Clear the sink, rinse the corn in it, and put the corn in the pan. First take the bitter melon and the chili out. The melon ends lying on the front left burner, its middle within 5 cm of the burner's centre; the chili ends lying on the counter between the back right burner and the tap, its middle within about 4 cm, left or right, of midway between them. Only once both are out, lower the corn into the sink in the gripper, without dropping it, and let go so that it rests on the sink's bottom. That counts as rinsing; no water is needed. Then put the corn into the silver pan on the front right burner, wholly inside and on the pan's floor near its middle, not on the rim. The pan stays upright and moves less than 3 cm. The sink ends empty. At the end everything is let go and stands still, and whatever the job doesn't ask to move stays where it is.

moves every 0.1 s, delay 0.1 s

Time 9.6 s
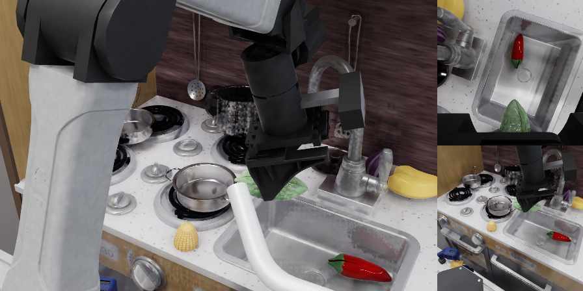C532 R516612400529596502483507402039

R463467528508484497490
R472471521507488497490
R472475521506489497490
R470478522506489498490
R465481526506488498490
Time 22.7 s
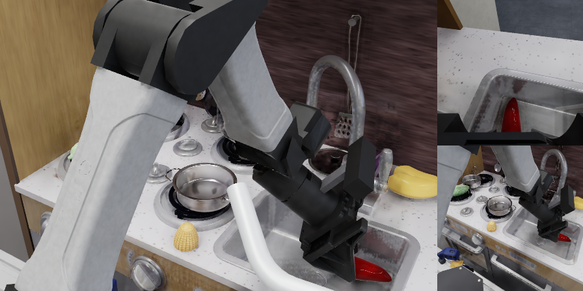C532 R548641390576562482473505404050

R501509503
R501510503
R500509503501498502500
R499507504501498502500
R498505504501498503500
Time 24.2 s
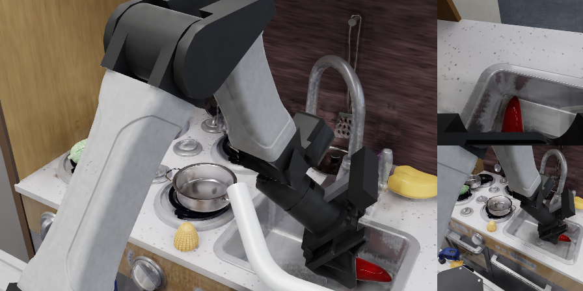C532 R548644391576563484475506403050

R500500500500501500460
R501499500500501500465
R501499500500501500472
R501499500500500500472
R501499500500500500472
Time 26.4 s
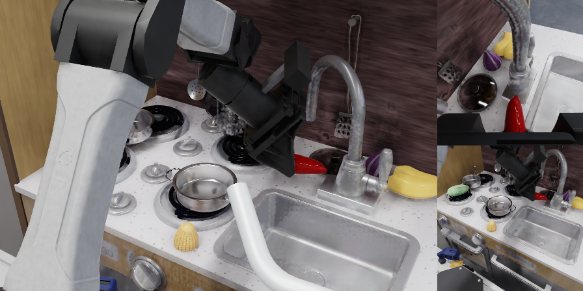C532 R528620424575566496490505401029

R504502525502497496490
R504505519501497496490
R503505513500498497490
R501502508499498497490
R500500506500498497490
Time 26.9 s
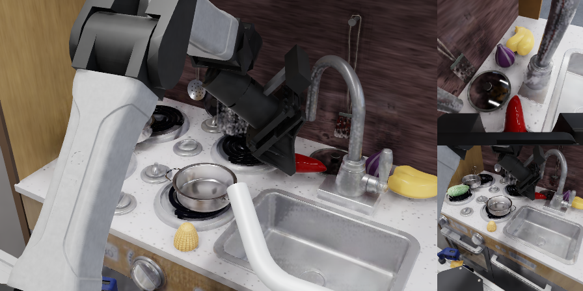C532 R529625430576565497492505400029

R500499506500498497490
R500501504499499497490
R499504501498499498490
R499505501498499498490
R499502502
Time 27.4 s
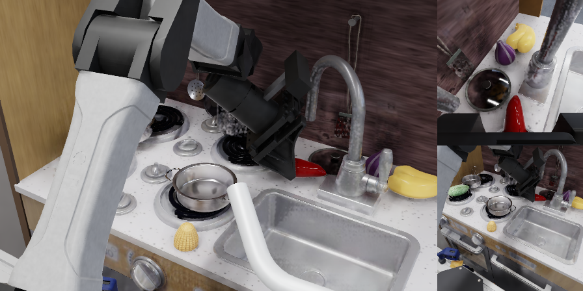C532 R530627430576565496492504400029

R499499502
R499498503
R499498503500499497490
R499498503500499497490
R499498502
hold
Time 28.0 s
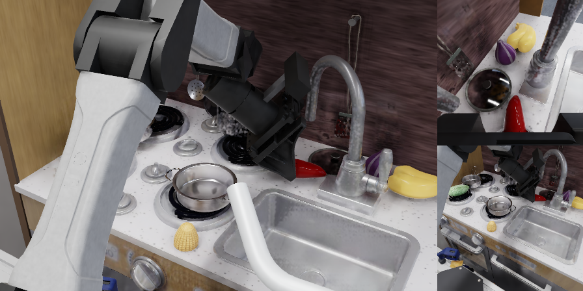C532 R530627430576565497492504400029

hold
hold
hold
hold
hold
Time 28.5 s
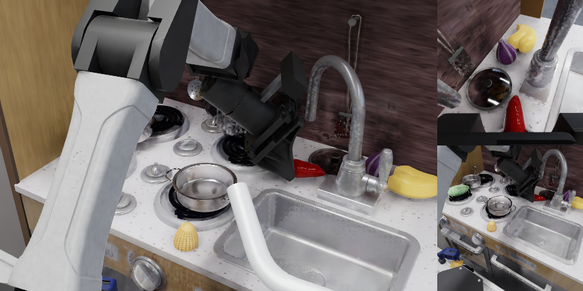C532 R529627430577563496493503400029

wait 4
R500498501501500500517
R500499501500500500517
R500498501500500500516
R500498501
R500498501
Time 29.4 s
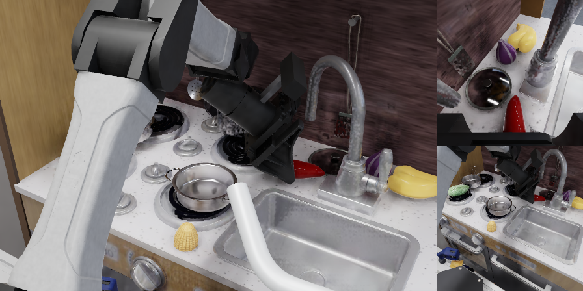C532 R529628430577563497493503400044

R500498501
R500498501
R500498501
R500498501
R500498501
R501498501
R501498502
R501498502
R501498502
R501498502
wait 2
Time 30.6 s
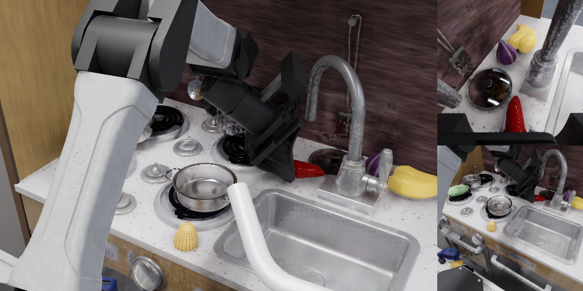C532 R529627430577563497493503400043

R497485501502499500500
R494469502504498500500
R487460499504494501500
R481452498505489502500
R476457490504483504500
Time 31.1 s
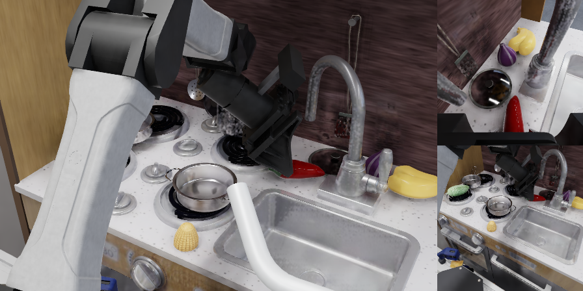C532 R528622430577563499496503400043

R473469484502478506500
R471483476497475508500
R469491473494473509500
R470494472494471509505
R470494472495471509505
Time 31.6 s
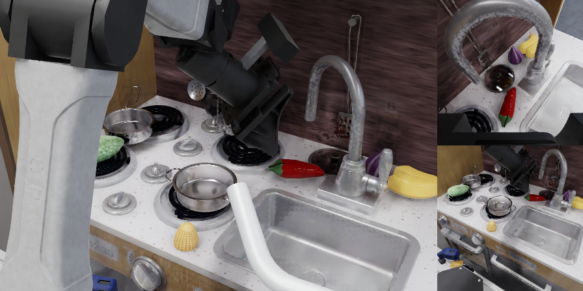C532 R518610424572567519521506402044

R470495471495470509500
R472497470495471508500
R473499468494471508500
R472501468494471507500
R472502468494471507506
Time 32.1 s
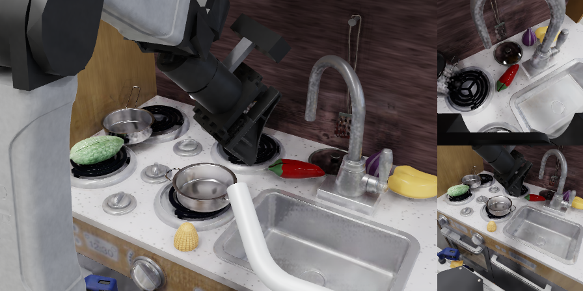C532 R507607412555575536552503415048

R471503467494471506506
R471505465493471506500
R470507464493471506500
R471508465493472505500
R473509467493473505500
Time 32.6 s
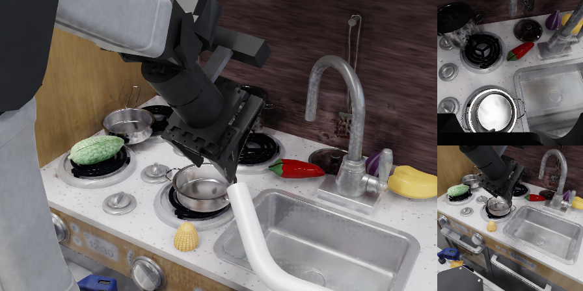C532 R497607400537581545578500437054

R479508475495480504500
R483510479496483503500
R484512481497485503500
R486512481496487503500
R489514484497491503500
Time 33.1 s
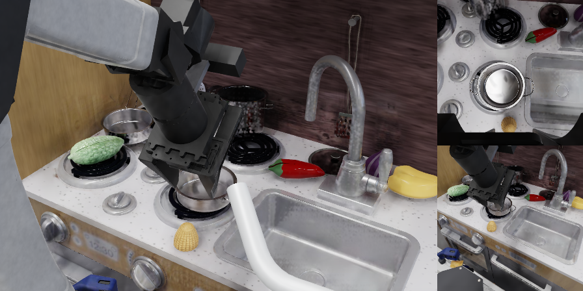C532 R491609393524585547590498457054

R492514488497494503500
R493515489498496503500
R494514492498497503500
R494516491498498503500
R495517492498498503500
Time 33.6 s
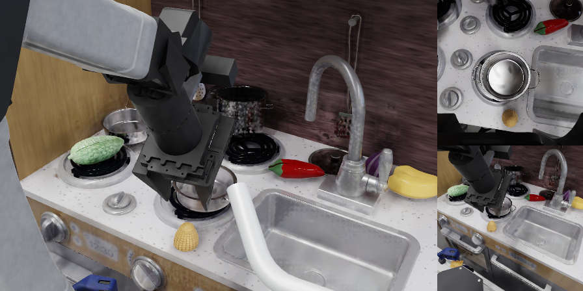C532 R489611390520587545593498463054

R495518492497498503500
R495516492497498503500
R495514493497499503500
R495512493498499503500
R495512493498499503500
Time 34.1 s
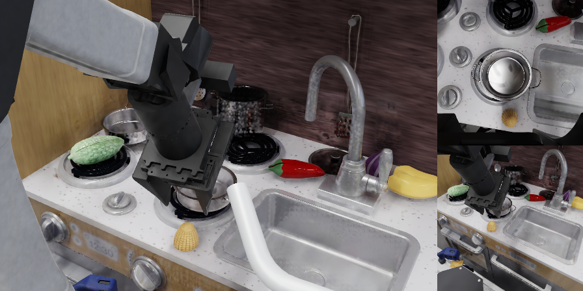C532 R489613390520587545593498464054

R495511493498499503500
R495511493498499503500
R496509495499499503500
R498506497
R500503498
hold
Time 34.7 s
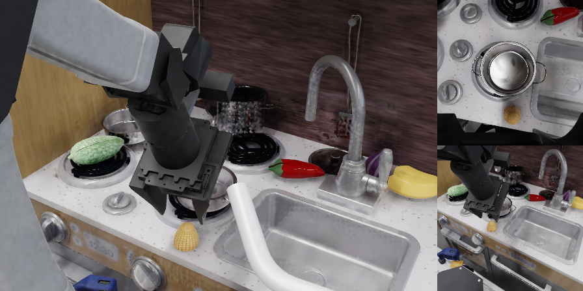C532 R488616388517588544594500465054

hold
hold
hold
R501504502
R501509504
R501516504
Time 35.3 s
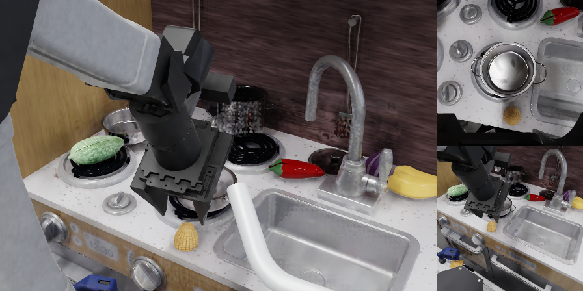C532 R488616389517588545594500465054

R500520503
R499517502
R499514502
R500511503
R499510502
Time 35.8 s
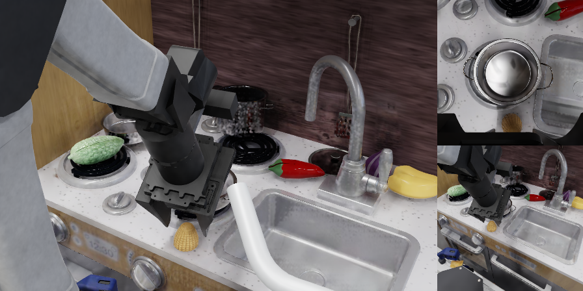C532 R489623391517588544594500465054

R499510501
R499507501
R499507501
R499507502
R499507502
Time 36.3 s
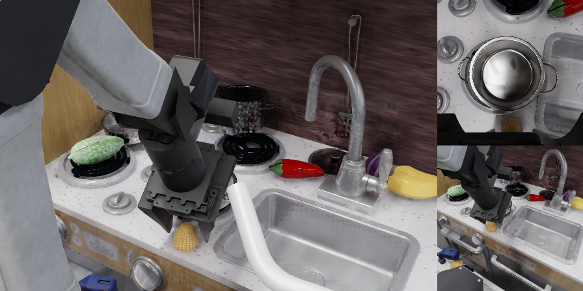C532 R489626392517588544594500465054

R498505500
R498503500
hold
hold
hold
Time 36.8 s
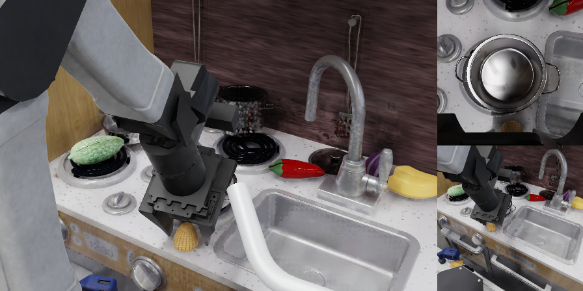C532 R489628392516588544594500465054

hold
R499500501499500500460
R500500500499500500460
R500499501500500500462
R501499501500500500470
R501499501500500500470
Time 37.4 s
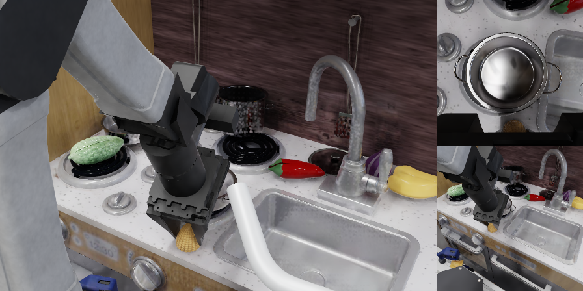C532 R489628391516588544594500465031

R501499501500500500470
R504481507503501498490
R508463514507501497490
R515459513507500497490
R522459512508499497490
R533474506506499497490
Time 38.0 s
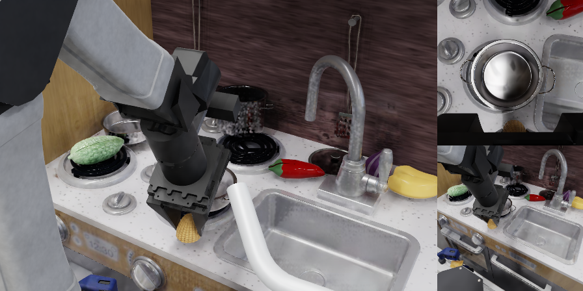C532 R490623392516589543594500465031

R540488502505497498490
R538494502504496498490
R538501504503494499490
R539505507503494499490
R543506508504494498490
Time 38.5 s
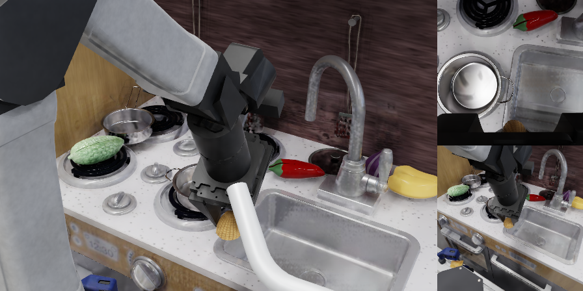C532 R505622390517588544593500463031

R534503508504494498490
R531508510504495498490
R532514512504496497490
R535520511503497497490
R527514507501497498490
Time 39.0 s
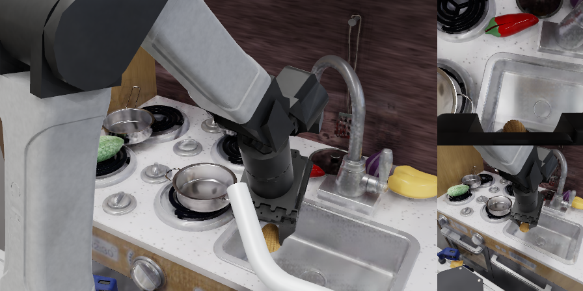C532 R518629391517588545594500465031

R521514508502498498490
R518513511503498497490
R516514509503498498490
R513511506
R509507504502499499490
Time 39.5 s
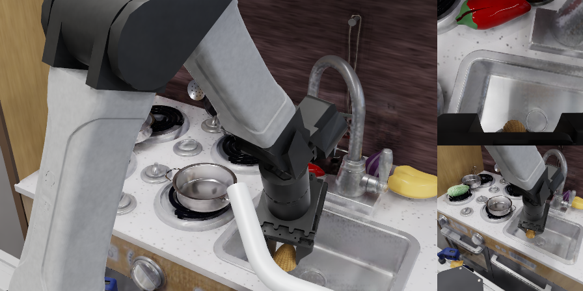C532 R523639392517588544594500466031

R507504504
R505503503502499499490
R502505500
R500507498500499501490
R499507497
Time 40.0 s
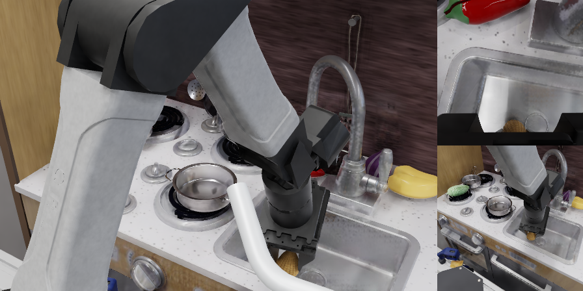C532 R524642392517588544594499466031

R498508496
R498507496
R498506495
R498505496
R499503497
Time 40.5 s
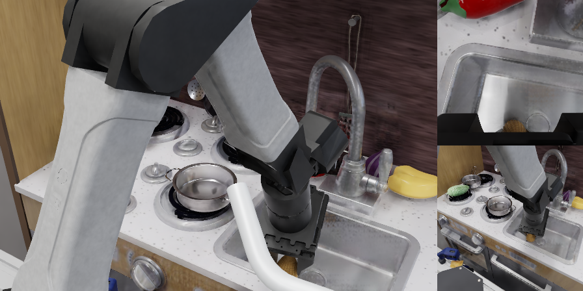C532 R524643392517588544594499466031

R499502497
R499502497
R499502497
hold
hold
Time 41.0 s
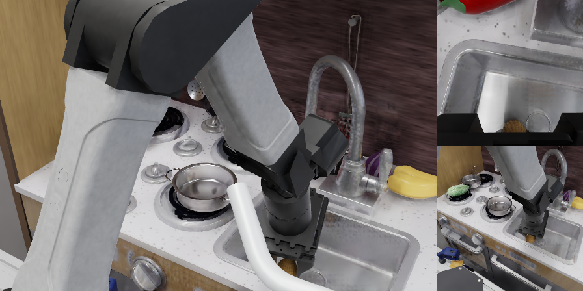C532 R524644391516588545594500466031

hold
R500500500499500501524
R500500500499500501524
R501500500500500500523
hold
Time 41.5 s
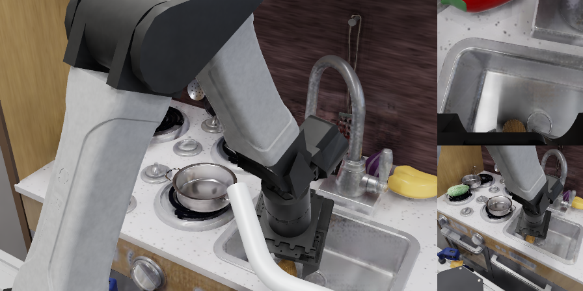C532 R523644391516588545594500467054

hold
hold
hold
R501499501
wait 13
R500499501500500500460
R500499501500500500460
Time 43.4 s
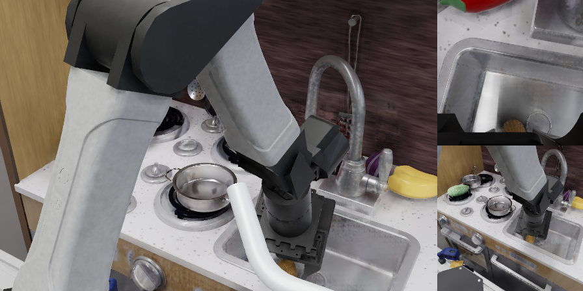C532 R524644391516588545594500467047

R500500500500500500461
R500500500500500500470
R500500500500500500471
R500500500500500500471
R507482507502500497490
R513464513505500495490
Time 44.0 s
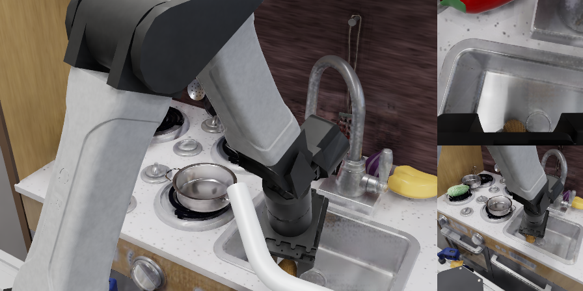C532 R524644391515588544594501467031

R511451514506500494490
R507441512507500493490
R498434513506499494490
R491431514505499496490
R484430520505499496490
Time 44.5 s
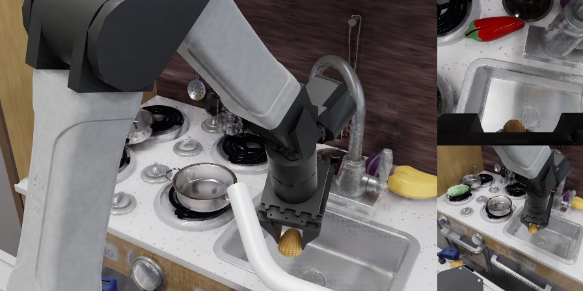C532 R524629392516588545594500467031

R479428525505499496490
R471437530505500496490
R466447532505501496490
R464469528502503498490
R464487523500504499490
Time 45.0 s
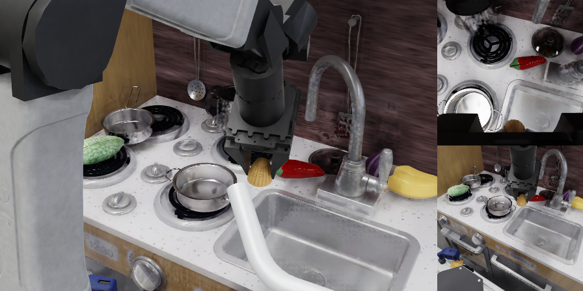C532 R512607403513586549597500474031

R470497518499505500490
R474510512498505500490
R478519508497504500490
R480527505496504501490
R483528498494504501490
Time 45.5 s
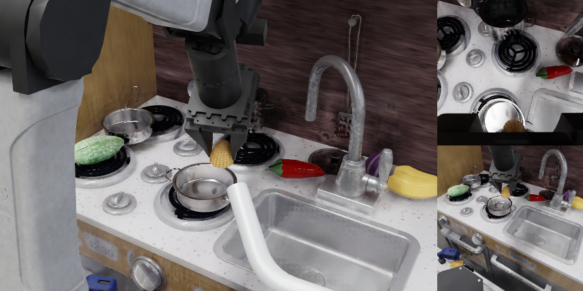C532 R500607412512586549597501476031

R487529495494504501490
R492526496496503500490
R493525496497503500490
R493524495497503500490
R493521495497503500490
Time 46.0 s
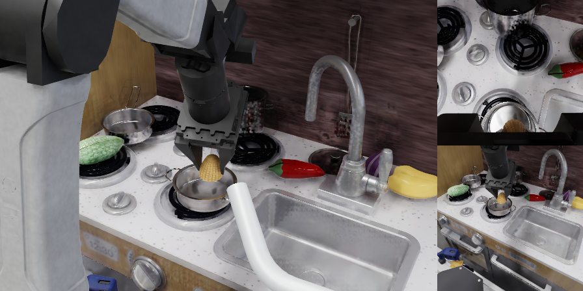C532 R496614413511587547597501475031

R494517494497502500490
R495516494497502500490
R495517494497502499490
R495519494497502499490
R495519493497502500490
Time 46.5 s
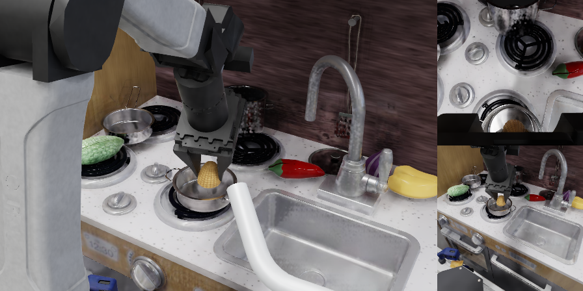C532 R496618414511587547597501475031

R496516492497502500490
R496513492497502500490
R496510493497502500490
R496510494498502500490
R496510494498502500490
R496510494498502500490
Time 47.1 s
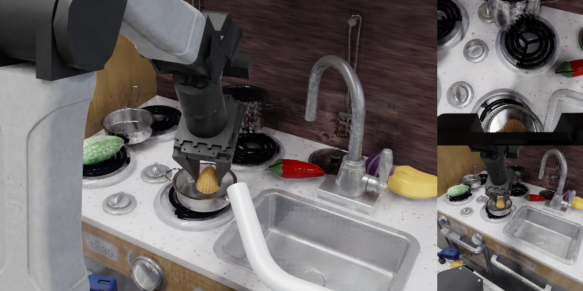C532 R496620414511588547597501475031

R497508494497502500490
R498505497
R500502498
hold
hold
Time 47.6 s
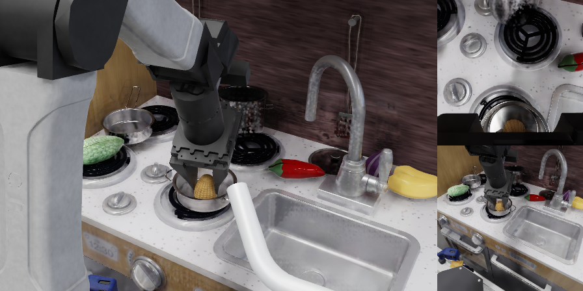C532 R495622412512589544596501473031

hold
hold
R500499501501500500514
R500499501501500500514
R500499500500500500514
hold
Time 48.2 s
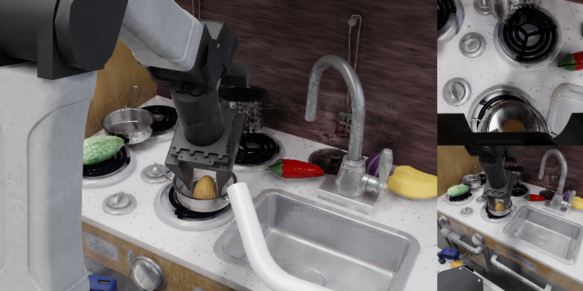C532 R495622412512589544596501473045

hold
hold
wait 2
R502480507504500498500
R505461514508500497500
R504448512508500497500
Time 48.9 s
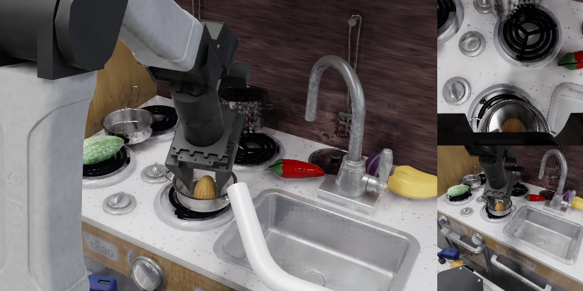C532 R494622411512589543596501473043

R504435512510500496500
R502437504509500496517
R500444497508500497517
R499464495505500498512
R500479497503500499500
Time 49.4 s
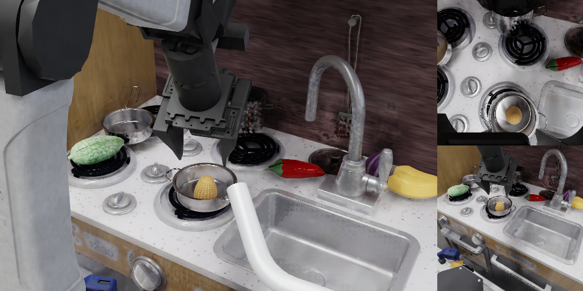C532 R494607409513588546596500473062

R500489498
R500492497501500500500
R499493496
R499495494500500500500
R498497493499500500500
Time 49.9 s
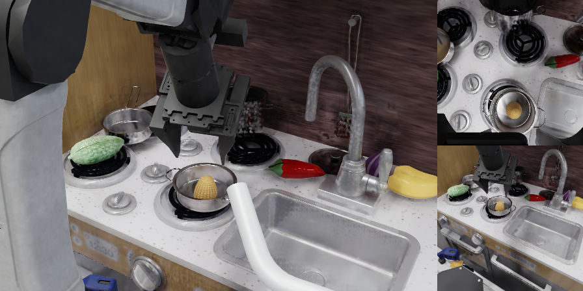C532 R493606408513588545596500473064

R498496493
R499496495
R500495496
R500494497
R500494497
R500494497
R500495498
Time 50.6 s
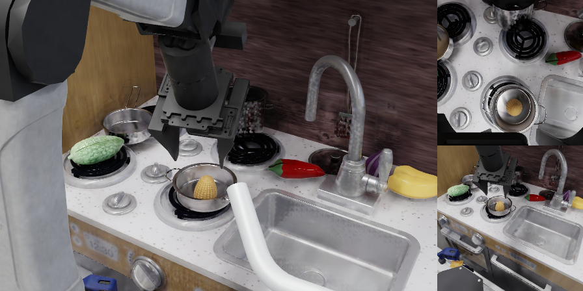C532 R493606406512589544596500473064

R500496499
R500498499
hold
hold
hold
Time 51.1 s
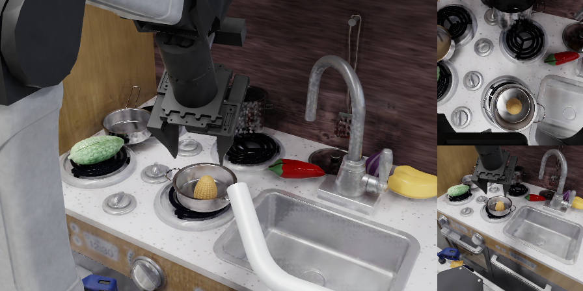C532 R493605406512589544596500473064

hold
hold
hold
hold
hold
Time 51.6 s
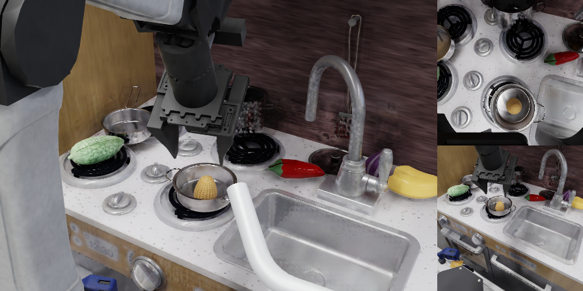C532 R493605406513589544596500473064

hold
hold
hold
hold
hold
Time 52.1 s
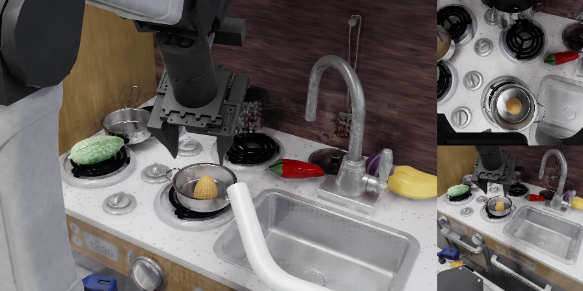C532 R493605406513589544596500473064

done
